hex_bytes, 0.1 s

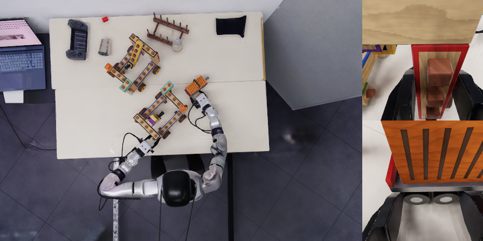R 78 1488 216, -55 44 71, 79 0 62, 55. L -124 1381 -18, 68 26 68, 71 0 -71, 31. Camera 1505, 0 100 5, 100 0 0

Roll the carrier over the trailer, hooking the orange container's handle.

80B7EE8108168057F2D63800800800800800800FFF
